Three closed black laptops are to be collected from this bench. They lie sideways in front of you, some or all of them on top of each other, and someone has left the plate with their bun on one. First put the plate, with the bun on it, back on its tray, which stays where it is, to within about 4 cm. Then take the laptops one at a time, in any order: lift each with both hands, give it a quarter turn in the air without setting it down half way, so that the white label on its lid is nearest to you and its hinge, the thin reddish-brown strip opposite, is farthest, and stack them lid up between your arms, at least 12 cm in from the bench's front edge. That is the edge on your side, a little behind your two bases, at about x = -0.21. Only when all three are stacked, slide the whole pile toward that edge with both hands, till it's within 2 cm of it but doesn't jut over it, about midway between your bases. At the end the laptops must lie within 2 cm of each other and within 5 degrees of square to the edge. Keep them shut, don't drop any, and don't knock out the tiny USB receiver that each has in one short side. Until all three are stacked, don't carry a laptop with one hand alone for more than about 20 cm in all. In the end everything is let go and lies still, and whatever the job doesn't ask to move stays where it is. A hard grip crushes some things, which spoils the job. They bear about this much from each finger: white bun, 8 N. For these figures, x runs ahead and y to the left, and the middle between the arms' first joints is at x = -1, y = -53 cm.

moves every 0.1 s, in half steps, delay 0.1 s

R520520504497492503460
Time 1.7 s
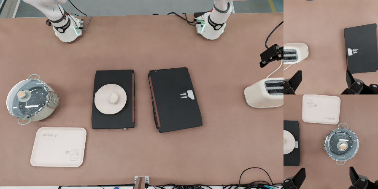C570 R354638323497600500400497492088e361594439 L617637322501600499400501501089e624595437

R542538508494484505460
R560558514491476508460
R569568524489470512460
R567568534488468513469
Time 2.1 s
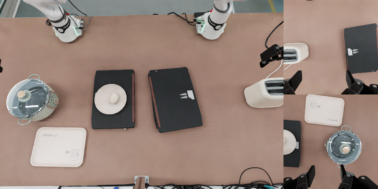C570 R361644321496600498401495485052e362593441 L617637322501600499400501501089e624595437

R545546535488476511476
R542546538488476511489
R542548535488474511500
R550556533487470512500
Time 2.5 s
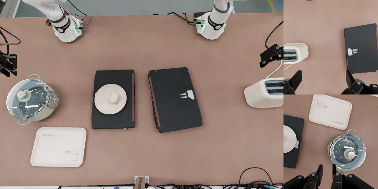C570 R371653324492599492404490473024e364592448 L617637322501600499400501501089e624595437

R542548530490476509500
R543550531488474511500
R545550530488472511500
R553556530487470512500
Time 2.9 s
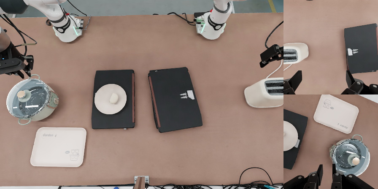C570 R380661326489598486409485462023e365591453 L617637322501600499400501501089e624595437

R542544530488476511500
R543544531488474511500
R543546531488474511500
R550552533487470512500
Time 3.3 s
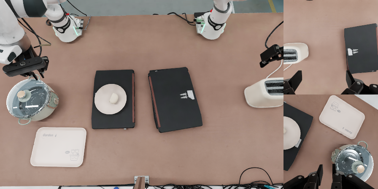C570 R388670328487597480415479452023e366591456 L617637322501600499400501501089e624595437

R539542529488476511500
R540544534488474511500
R542544532488474511500
R547550536487470512500
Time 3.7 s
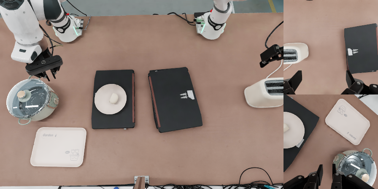C570 R397678330486596475422473443023e366591458 L617637322501600499400501501089e624595437

R538540534488476511500
R539542535487476509500
R540542537487474509500
R547550538485472510500
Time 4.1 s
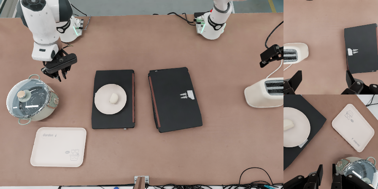C570 R405686334486594468432467434023e367591460 L617637322501600499400501501089e624595437

R536538535487478509500
R537540539487478509500
R540542539485478508500
R548548543484476509500
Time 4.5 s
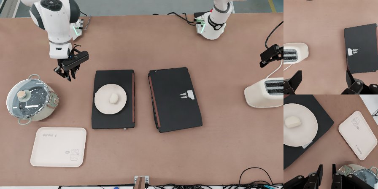C570 R412694338486591462443461427023e368591460 L617637322501600499400501501089e624595437

R537540536487482506500
R539542541490482506500
R542546538488480508500
R550554541485476508500
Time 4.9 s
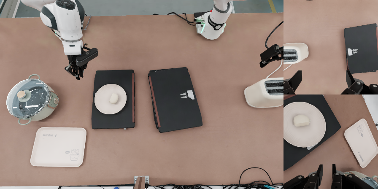C570 R418701342487589457453456424023e369591461 L617637322501600499400501501089e624595437

R542546535488482505500
R542552535490482504500
R540554534491480505500
R549560537490476506500
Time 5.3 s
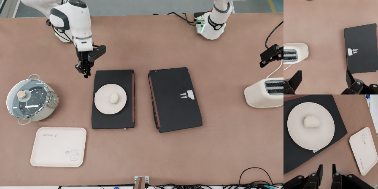C570 R426709349489585449466449421023e371592459 L617637322501600499400501501089e624595437

R539550532493482504500
R540552534493482504500
R543554534490480504500
R550560539488476505500
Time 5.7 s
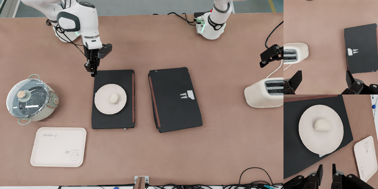C570 R432716353491583445476445420023e373592456 L617637322501600499400501501089e624595437

R540552534494482502500
R543554534494480502500
R546554531493478504500
R553560533491476505500
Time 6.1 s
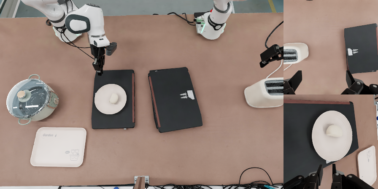C570 R439725360496580440490440421023e376593449 L617637322501600499400501501089e624595437

R545548524493484504500
R543552507493488504500
R540550491493490501500
R538552483493492501500
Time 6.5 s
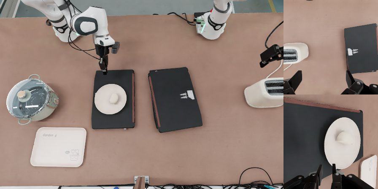C570 R444733364499578437499437422023e378595440 L617637322501600499400501501089e624595437

R535550482496492501500
R529538485
R522528483
R516520478
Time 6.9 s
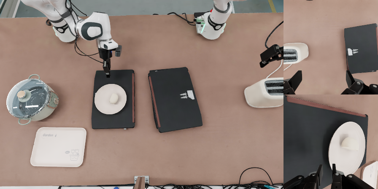C570 R447741363501578437503437422023e379598431 L617637322501600499400501501089e624595437

R511514477495502497500
R510512478495502497500
R510512481
R510512481
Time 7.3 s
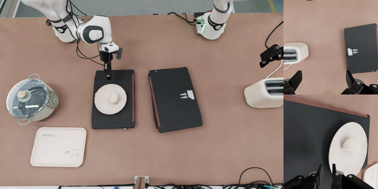C570 R447743360501578437503437422023e380600426 L617637322501600499400501501089e624595437

R510512481
R510508484
R509504486
R509500489
